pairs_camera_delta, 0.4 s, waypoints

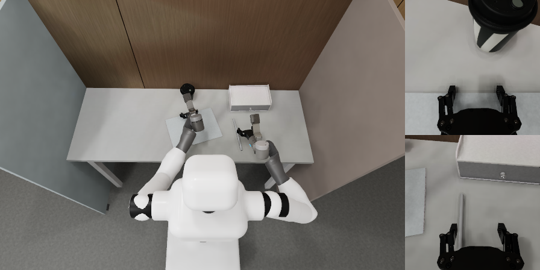R 243 -35 1342, -12 -42 90, 99 -13 8, 71. L -86 -137 1454, -23 -29 93, 95 -28 15, 72. Camera 1250, 1 -45 -89

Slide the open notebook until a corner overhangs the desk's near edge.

R: position x=+0 y=+0 z=+0 grip=+2 | L: position x=+12 y=+49 z=-19 rotation rx=-0.5 ry=+1.2 rz=+2.3 grip=-1
